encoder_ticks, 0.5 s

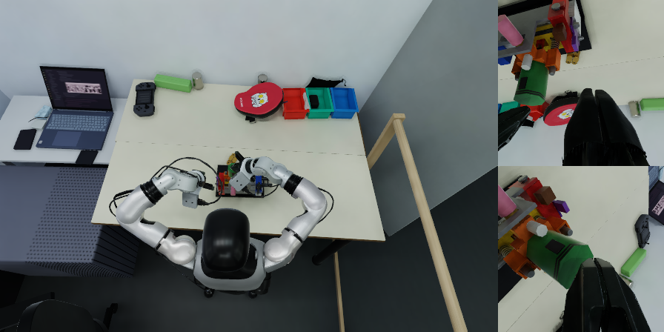R joints -92 -57 74 -5 11 -6 48, 323 15 223, 31 63 -71, 33 63 70, 0. L joints -115 80 -85 -19 8 -50 -69, 266 114 240, 48 -12 -87, 23 97 0, 0. Camera -155 -40 1126, 48 0 -88, 3 -100 2
1006,1397,2891,1994,2178,1978,2592,0,737,2957,1082,1835,2135,1475,1264,0

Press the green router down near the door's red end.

1024,1398,2872,1999,2157,1988,2606,0,737,2957,1082,1835,2135,1475,1264,0
